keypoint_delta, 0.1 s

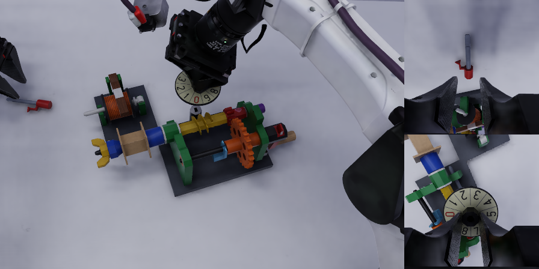R 20 536 386, -49 87 4, 8 0 100, 21. L -320 650 439, 8 100 -1, 16 0 99, 30. Camera 706, 5 88 47, 100 -5 0

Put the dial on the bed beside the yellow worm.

R500500500502500521498500479 L500500500501500504499500495
